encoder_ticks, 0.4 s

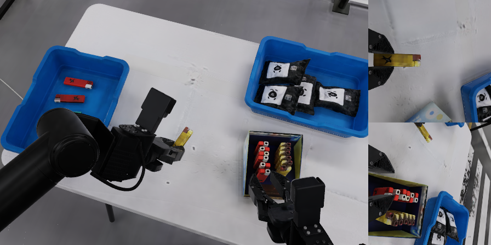R joints -3 -34 40 -126 -45 42 -31, 400 -13 114, 70 40 -59, 47 -88 -4, 39. L joints -7 46 -18 -116 77 61 31, 422 205 76, 48 -24 -84, -28 -95 11, 23. Camera 126 82 874, 42 14 -90, 31 -95 0
2012,1658,2505,614,1533,2520,1692,39,1971,2577,1848,734,2930,2738,2404,23

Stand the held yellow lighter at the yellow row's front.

1989,1525,2548,699,1671,2243,2034,42,1943,2745,1725,720,2610,2511,1877,12
